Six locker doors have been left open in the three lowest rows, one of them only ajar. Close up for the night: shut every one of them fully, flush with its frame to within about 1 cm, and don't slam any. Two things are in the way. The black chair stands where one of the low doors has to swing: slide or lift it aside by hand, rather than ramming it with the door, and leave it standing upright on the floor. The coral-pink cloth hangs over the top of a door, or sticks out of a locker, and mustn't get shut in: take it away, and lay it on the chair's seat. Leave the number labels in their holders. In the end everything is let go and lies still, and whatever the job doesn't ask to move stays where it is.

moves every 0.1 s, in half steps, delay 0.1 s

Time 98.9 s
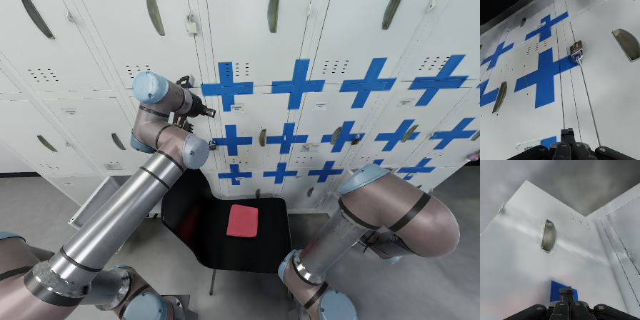C547 R659734381539578548421502561000 L468605408532568566413493549000

L311498426493508507500
L339496427494508505500
L372496435496506502500
L412496451
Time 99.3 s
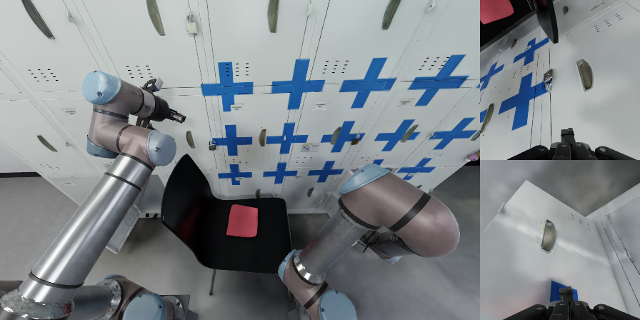C547 R659734381539578548421502561000 L444605400532571563415492552000

L446498470
L472500483
L485500492
L493500495
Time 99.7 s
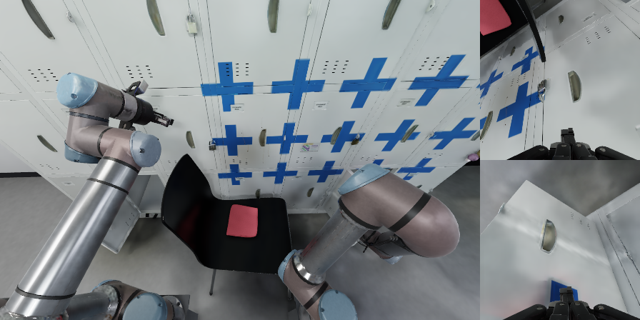C547 R659734381540578548421502561000 L436605396533571562416492553000

L496500496
hold
hold
hold
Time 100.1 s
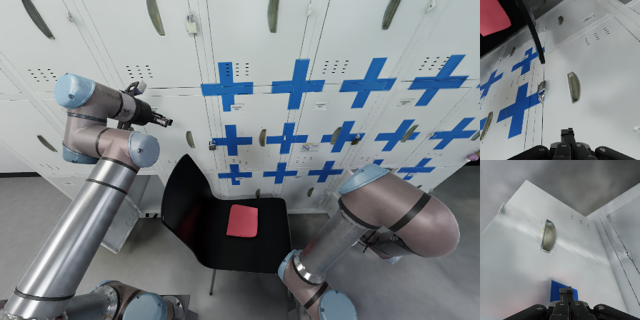C547 R659734381540578548421502561000 L435605395533571562416492553000

hold
L494504505
L477514513498502502500
L446530524494502505500
L409550536492504505500
L366568545490506505500
L324584547489506505500
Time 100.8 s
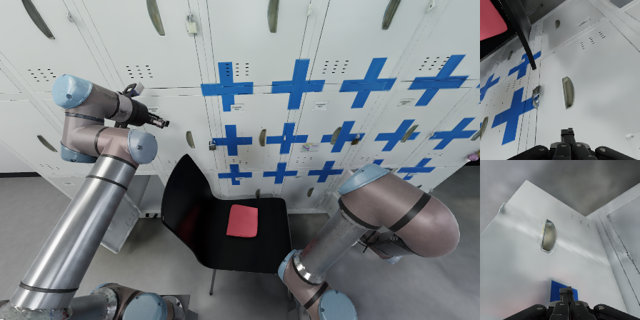C547 R659734381540578548421502561000 L430608397532573560416492554000

L284598546490506503500
L248608535492506499500
L295586524494504497500
L274588508497504494500
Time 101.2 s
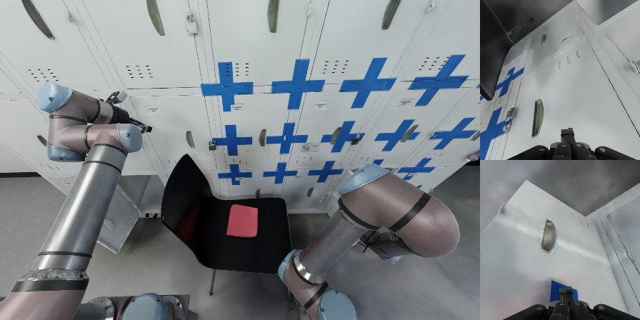C547 R659734381540578548421502561000 L402621403533576556418494557000

L254590491501502492500
L301572487501502492500
L273578470507500489500
L255580450511498489500
